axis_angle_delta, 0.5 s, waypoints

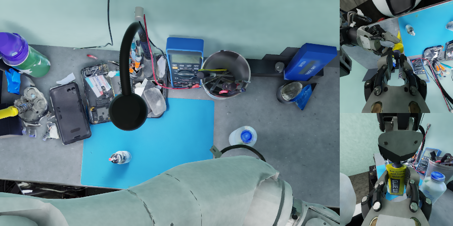R 222 -84 158, 47 86 17, 88 -48 -1, 44. L 224 -82 206, -1 -2 -100, 28 96 -2, 15. Camera 290 1 890, 11 6 -99, 1 -100 -6

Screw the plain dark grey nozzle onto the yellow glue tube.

right position: 0.0 0.0 0.0; rotation: 0.86 0.11 -0.49 0.1; gripper: 0.0
left position: 0.0 0.0 -0.1; rotation: 0.00 -0.01 -1.00 28.2; gripper: 1.0
